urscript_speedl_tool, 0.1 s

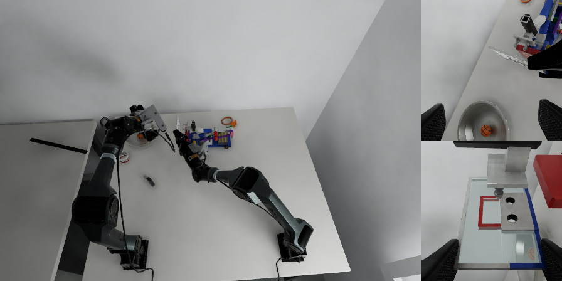R -156 902 637, -53 4 85, 7 100 -1, 73. L -241 745 604, 24 69 68, 50 51 -70, 85. Camera 1029, 0 82 57, 100 1 0

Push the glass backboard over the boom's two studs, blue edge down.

speedl(in_tool([0.046, 0.064, 0.023, -0.12, 0.15, 0.27]), a=5) # right
rq_move(169) # right
speedl(in_tool([0.000, 0.000, 0.000, 0.00, 0.00, 0.00]), a=5) # left
rq_move(24) # left
